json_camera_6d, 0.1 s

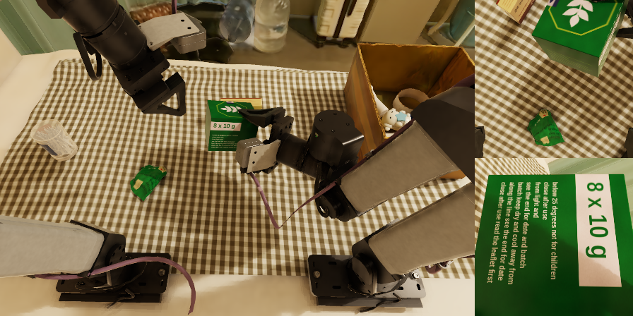R 10 -57 516, -81 -41 42, 12 -82 -56, 69. L -115 -109 413, 28 34 90, 53 72 -44, 89. Camera 548, -1 -53 -85
{"right": {"position": [0.010, -0.057, 0.516], "rotation": [-0.570, 0.402, -0.717, 0.124, -0.820, -0.558], "gripper": 0.069}, "left": {"position": [-0.115, -0.109, 0.413], "rotation": [0.800, -0.599, -0.023, 0.530, 0.724, -0.441], "gripper": 0.089}}

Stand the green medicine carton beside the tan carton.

{"right": {"position": [-0.020, -0.067, 0.502], "rotation": [-0.385, 0.720, -0.578, -0.013, -0.630, -0.776], "gripper": 0.063}, "left": {"position": [-0.114, -0.110, 0.411], "rotation": [0.802, -0.595, -0.046, 0.524, 0.739, -0.425], "gripper": 0.090}}
